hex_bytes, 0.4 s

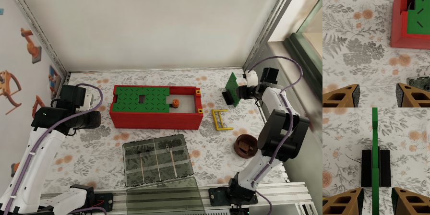R 421 752 587, -11 77 62, 99 1 17, 30. L -271 640 357, -2 87 48, 100 0 5, 40. Camera 879, 1 84 54, 100 -1 0

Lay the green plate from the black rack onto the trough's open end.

81A7FD7E880F8157E3FFF800800800800800800920
